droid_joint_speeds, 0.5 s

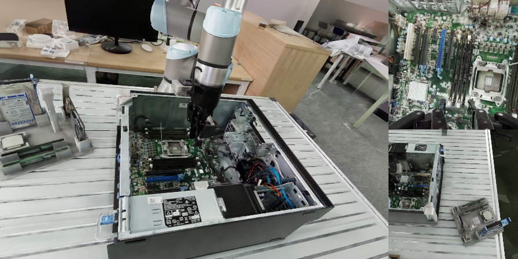R joints 63 -105 137 -132 -86 -123, 391 -28 126, 17 0 -99, -98 -11 -16, 32. Camera 769 -226 506, -69 34 -63, 25 94 23

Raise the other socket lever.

[0.00, -0.05, 0.01, 0.04, 0.00, 0.00, 0.63]
